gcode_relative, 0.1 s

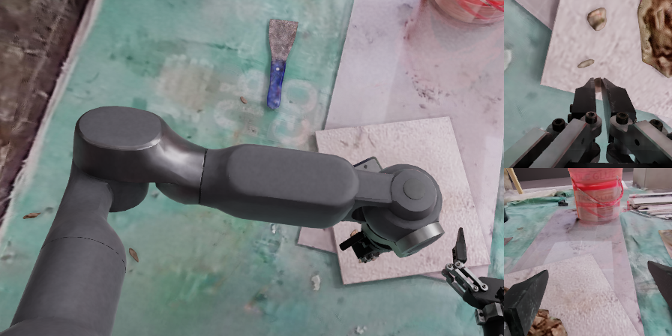R 417 -216 193, 95 14 -26, 15 -99 0, 88. L 375 -70 60, 4 -5 -100, 67 -74 7, 8. Camera 93 59 1028, 36 11 -93, 30 -96 0

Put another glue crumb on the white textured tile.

T2 G91 G1 X2.2 Y-7.4 Z-4.2 A0.0 B-0.1 C-0.7 S0.0
